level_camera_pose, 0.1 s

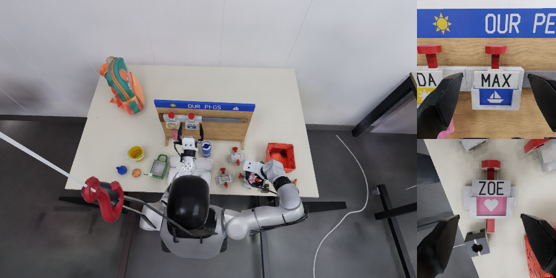R 219 998 320, -25 97 8, 31 0 95, 69. L -65 835 491, 4 -23 97, 100 0 -4, 72. Camera 1069, 1 89 46, 100 -1 0
R555750330475597508531500595069 L484709373504477597600500496072

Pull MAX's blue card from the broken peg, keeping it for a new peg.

R555750330475596508531500595069 L484708373504477597600500496032
